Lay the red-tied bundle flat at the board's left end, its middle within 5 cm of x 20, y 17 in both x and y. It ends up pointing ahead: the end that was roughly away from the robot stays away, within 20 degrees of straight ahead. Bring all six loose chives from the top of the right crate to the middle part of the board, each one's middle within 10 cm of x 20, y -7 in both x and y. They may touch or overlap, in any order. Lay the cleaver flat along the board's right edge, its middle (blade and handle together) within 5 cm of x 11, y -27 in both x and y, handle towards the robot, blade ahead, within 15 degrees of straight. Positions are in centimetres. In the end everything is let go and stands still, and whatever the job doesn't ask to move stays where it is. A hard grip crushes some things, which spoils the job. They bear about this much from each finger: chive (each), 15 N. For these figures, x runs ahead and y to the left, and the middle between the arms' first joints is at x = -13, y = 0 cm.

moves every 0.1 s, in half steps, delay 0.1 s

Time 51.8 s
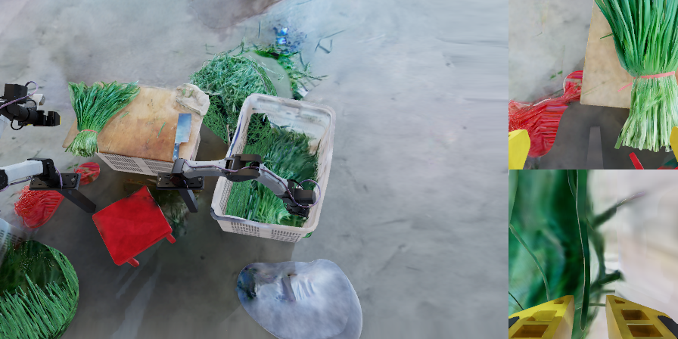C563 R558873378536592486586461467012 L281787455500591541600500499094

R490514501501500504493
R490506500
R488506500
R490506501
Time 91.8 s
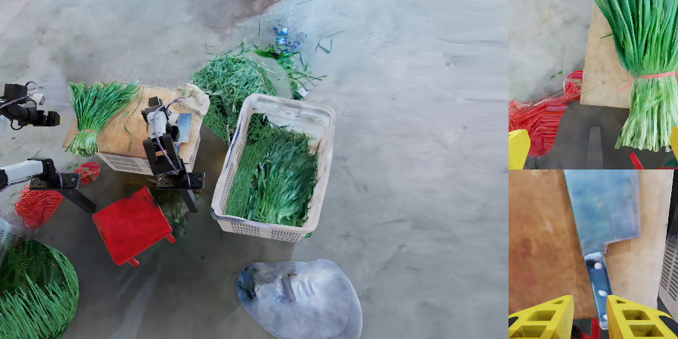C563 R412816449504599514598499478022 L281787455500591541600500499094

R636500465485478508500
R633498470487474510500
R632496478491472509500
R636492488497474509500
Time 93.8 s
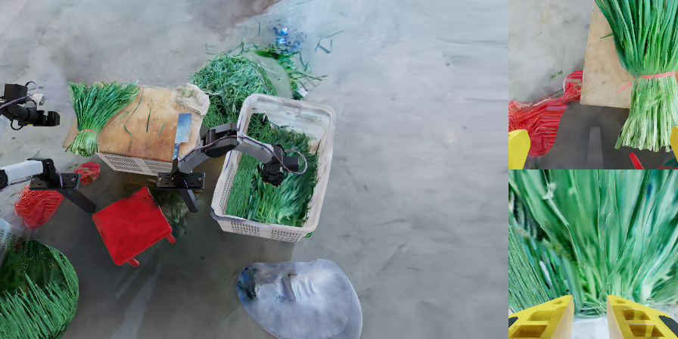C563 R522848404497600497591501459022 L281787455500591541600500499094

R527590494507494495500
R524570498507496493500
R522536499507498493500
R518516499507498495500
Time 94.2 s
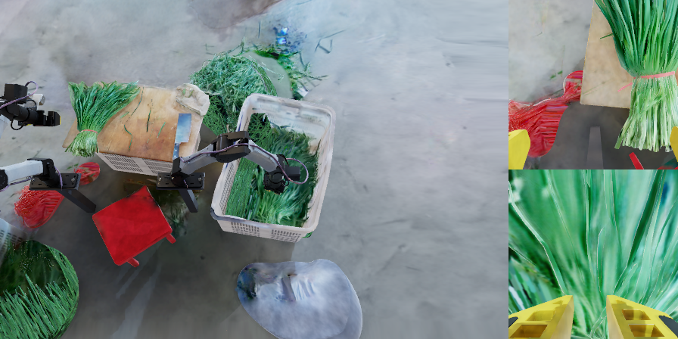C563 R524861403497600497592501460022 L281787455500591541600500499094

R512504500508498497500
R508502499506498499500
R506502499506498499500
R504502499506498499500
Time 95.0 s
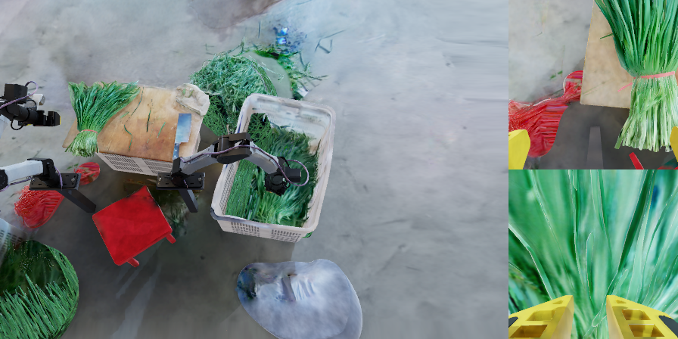C563 R526862403500600498592500461022 L281787455500591541600500499094

R494500503
R492500501
R492500499
R494500499
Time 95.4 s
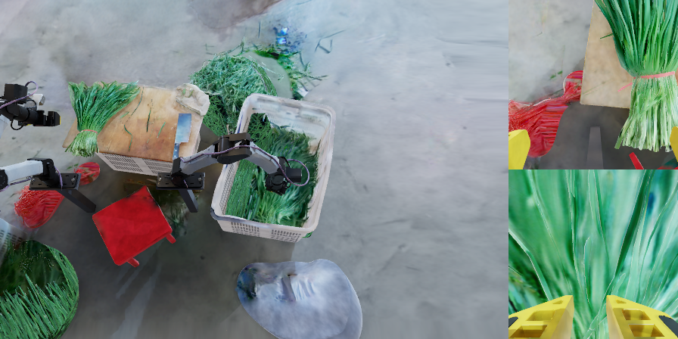C563 R526862403500600500592500461022 L281787455500591541600500499094

R496500499
hold
hold
hold
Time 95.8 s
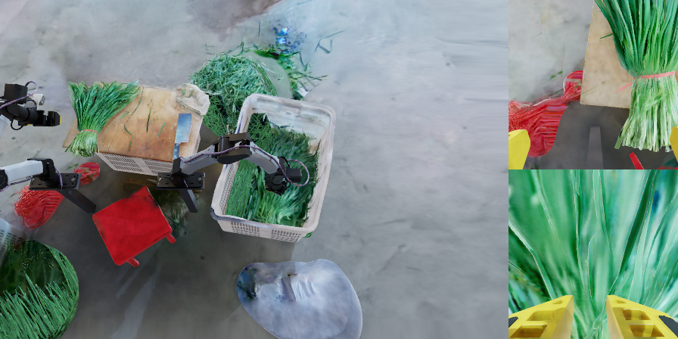C563 R525862403499600500592501461022 L281787455500591541600500499094

hold
R500514500
R502526498
R502536498
R506538497
R510524499
R514518500499500492500
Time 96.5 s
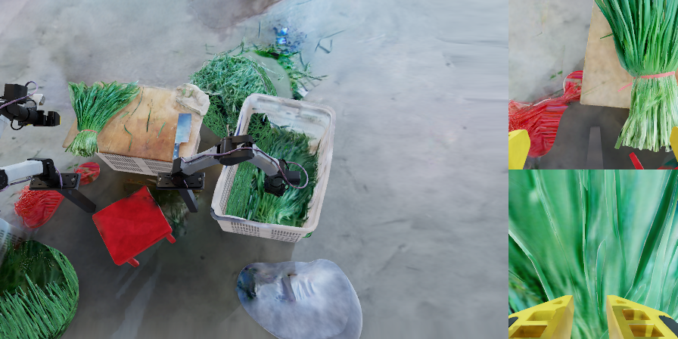C563 R524867403496600500592504461022 L281787455500591541600500499094

R516514500499500492500
R512514500499500494500
R508514501
R508512501
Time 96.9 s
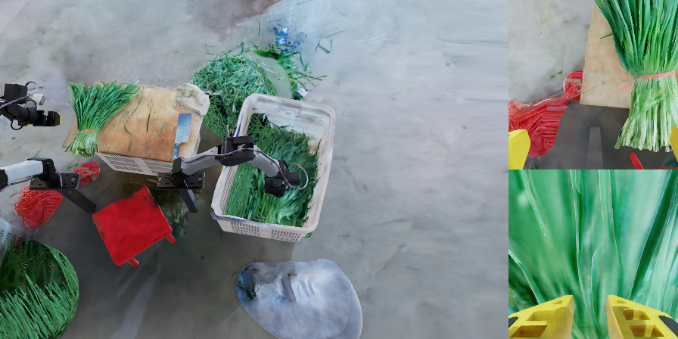C563 R524869403497600500592503461022 L281787455500591541600500499094

R510510500
R512510500499500494500
R510512500499500494500
R508516501499500494500
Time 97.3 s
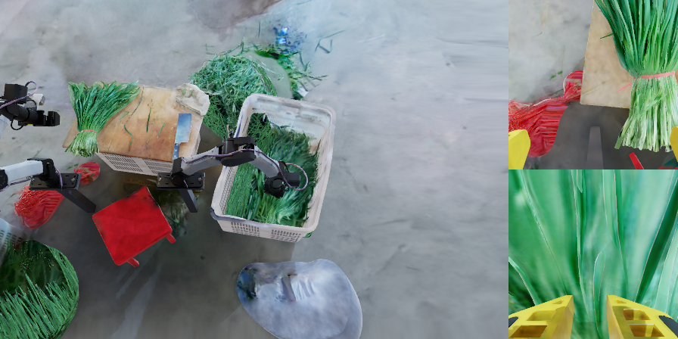C563 R524871403497600500592503461022 L281787455500591541600500499094

R508512499
R506510499
R504508499
R504508499
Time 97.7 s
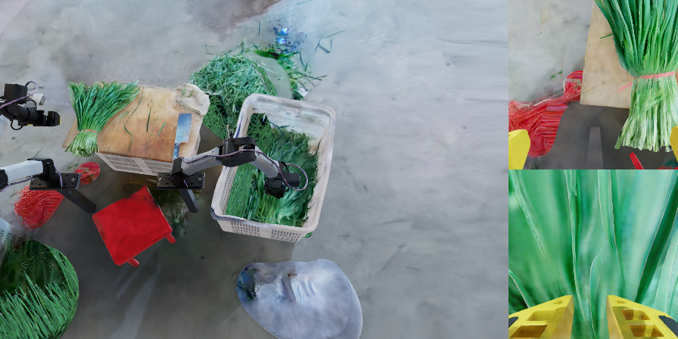C563 R525872403498600500592502461022 L281787455500591541600500499094

R504506499
R504506499
R504506499
R504506499
R502506500500500498484
R502506500500500498484
R496506503500500500493
R488506504
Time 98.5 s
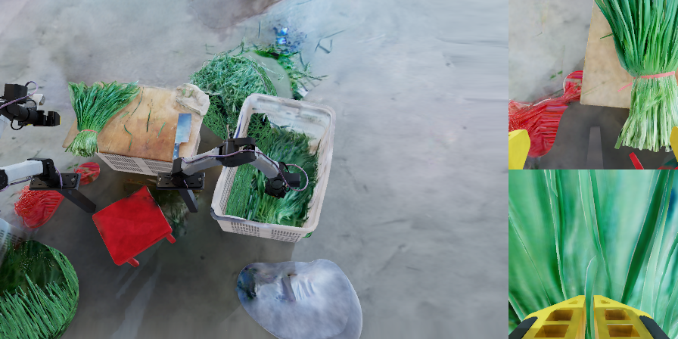C563 R527872402501600499592499460005 L281787455500591541600500499094

R488504504
R488504502
R488504504
R488504502
R488504502
R488504502
R488504502
R488504502
R488504502
R488504504
R494494501
R498482498
R498472498
R498462500
R498462502
R498464502
R498464502
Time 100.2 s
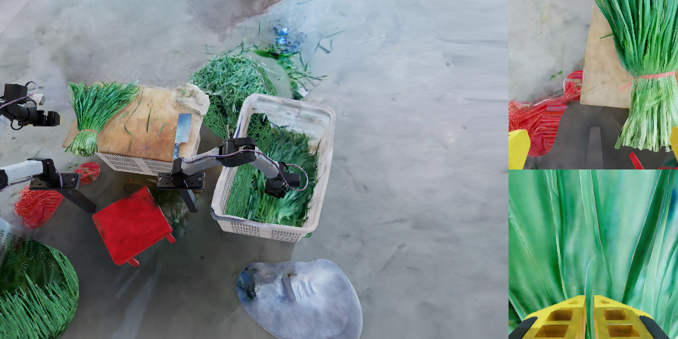C563 R526872402501600499592499460005 L281787455500591541600500499094

R500464502
R500464502
R502464502
R506466501
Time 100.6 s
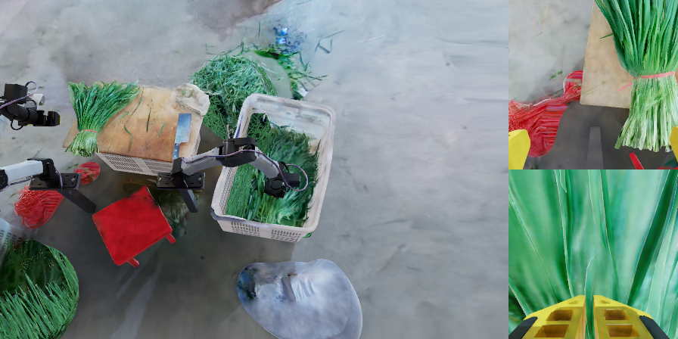C563 R524872402497600499592502460005 L281787455500591541600500499094

R516468500
R520472501501500494500
R518484501501500494500
R508496501
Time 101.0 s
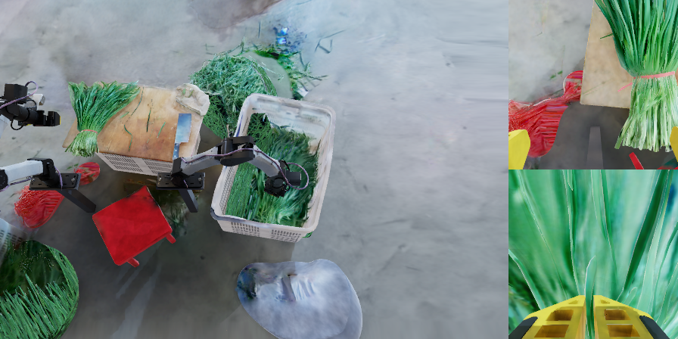C563 R526867402499600499592501460005 L281787455500591541600500499094

R498506500
R498506500
R498506500
R498506500
R498506500
R498506500
R498506500
R498506500
R498506498
R498506498
R496506501
R496506501
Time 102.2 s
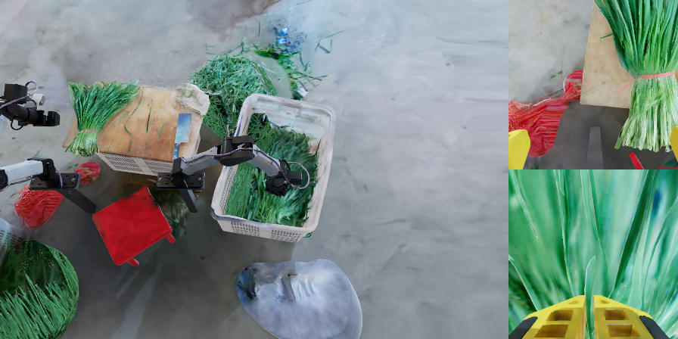C563 R527867402500600500592500460005 L281787455500591541600500499094

R494506501
R494504499
R492488503
R491470505
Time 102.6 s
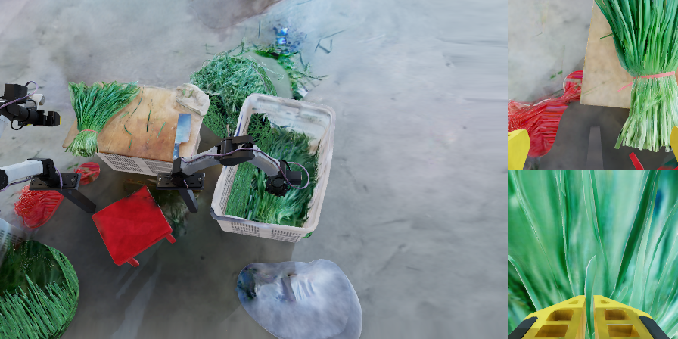C563 R527867402499600500592500460005 L281787455500591541600500499094

R475436520500494500500
R460404532500490500500
R447370550500486498500
R443354565499482496500
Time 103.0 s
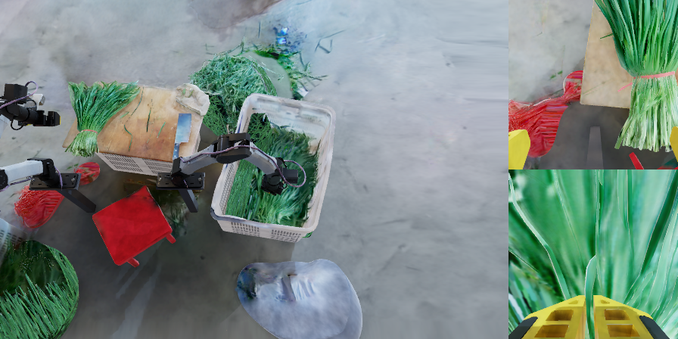C563 R520858405498600500593502463005 L281787455500591541600500499094

R428356575500482498500
R414364576500484502500
R404374577499488504500
R398376578499492506500
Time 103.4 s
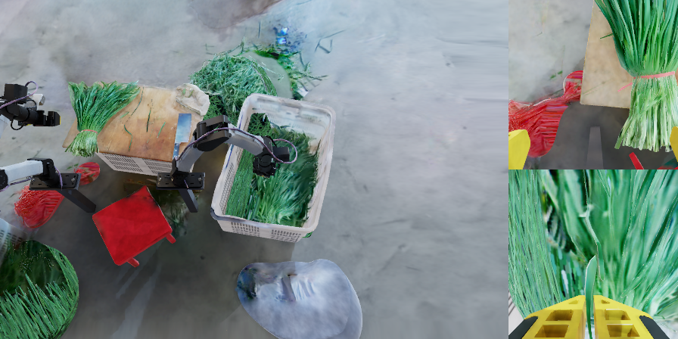C563 R511839417502600500596498474005 L281787455500591541600500499094

R389390583499494506500
R382402587497494507500
R368428593497494509500
R365446595497496509500
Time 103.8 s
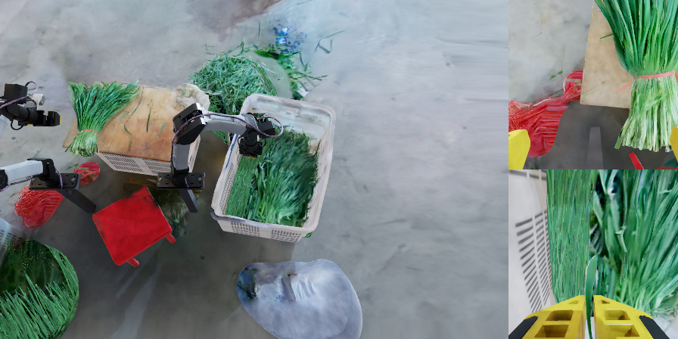C563 R494820435503600501599497485004 L281787455500591541600500499094

R358464590495498509500
R357472584497502507500
R354476579497506505500
R353478573498508502500
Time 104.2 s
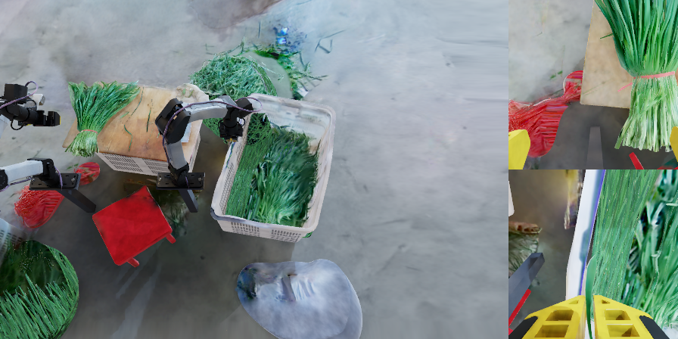C563 R474816450500600499600500493004 L281787455500591541600500499094

R355480570498510500500
R354482566498512500500
R356484564498514500500
R356486562498516500500
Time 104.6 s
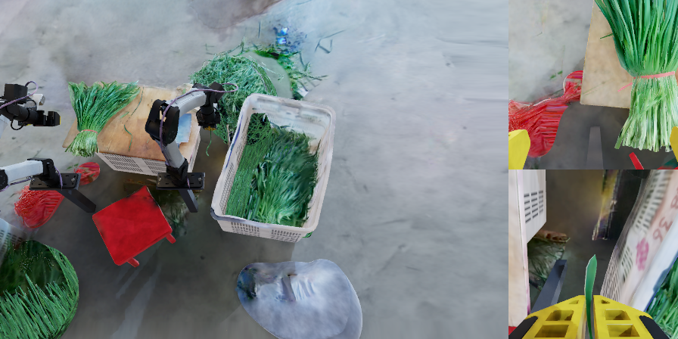C563 R446814465499600498600501500004 L281787455500591541600500499094

R358484564500518500500
R361482571502518500500
R362482579502518498500
R360484580500516498500
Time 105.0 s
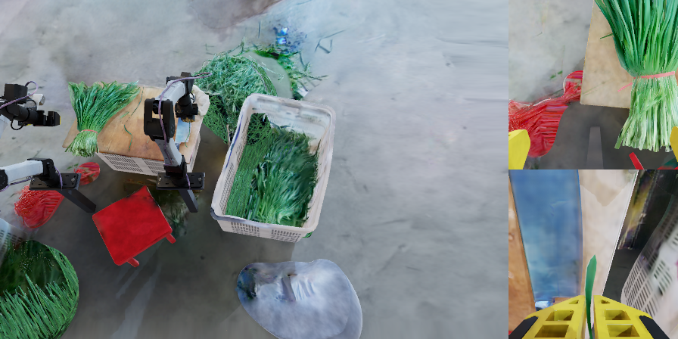C563 R424813474499600498600501502004 L281787455500591541600500499094

R360484578500516498500
R361486573500514498500
R361486571500514498500
R361486571498512498500
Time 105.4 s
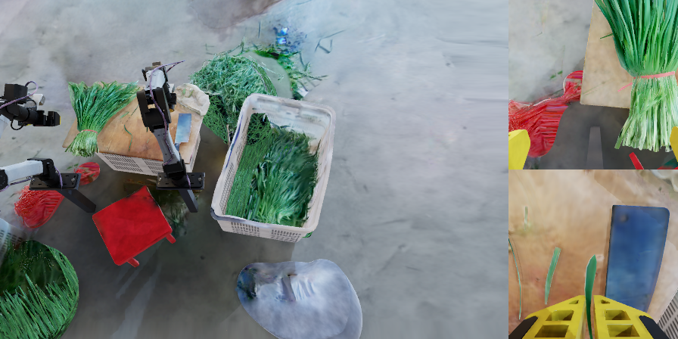C563 R396812489499600499600501503004 L281787455500591541600500499094

R364492567498510498500
R370498562497510496500
R397524542495510495500
R421546528495508495500
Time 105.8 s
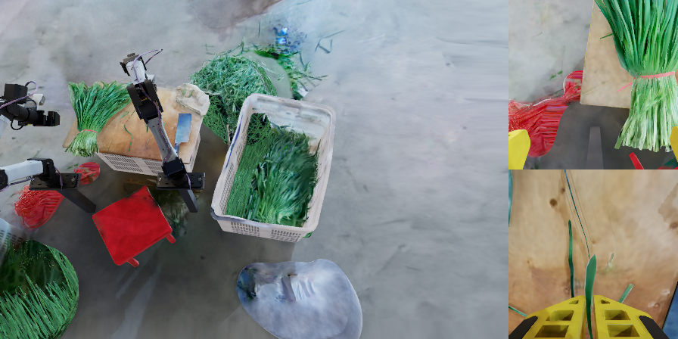C563 R373812502497600501600503503004 L281787455500591541600500499094

R457560510495508495500
R475562508497508494500
R481558511502508498500
R483562511504506497500
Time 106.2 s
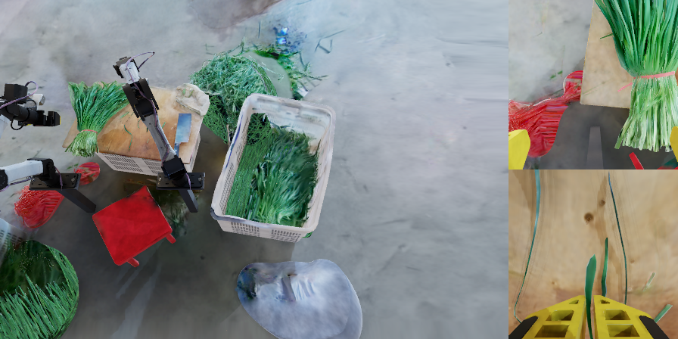C563 R367821502498600497600502501004 L281787455500591541600500499094

R485566506
R485566508
R487546510
R491526509
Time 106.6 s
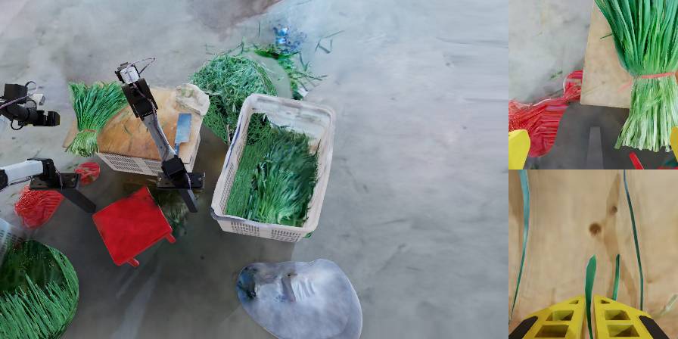C563 R366829502499600496600501501004 L281787455500591541600500499094

R493512509
R497508507
R497508505
R498508502
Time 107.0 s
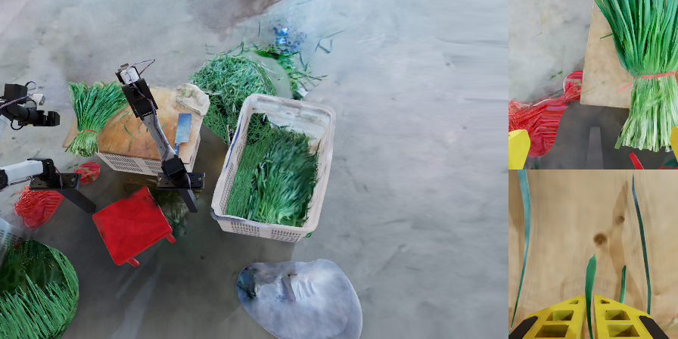C563 R365830503498600497600502500004 L281787455500591541600500499094

R498508502
R500508502
R504506501
R505504503
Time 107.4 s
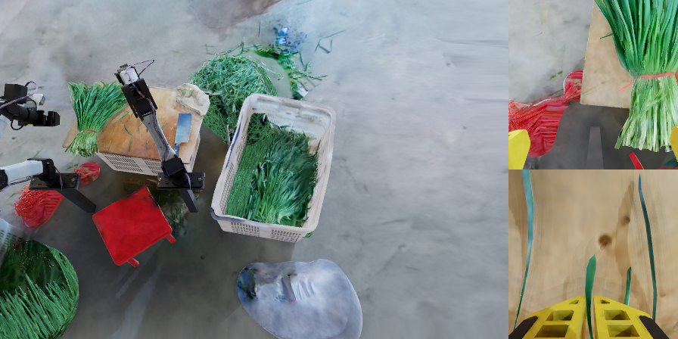C563 R364831503499600497600501500004 L281787455500591541600500499094

R502500502
hold
hold
hold
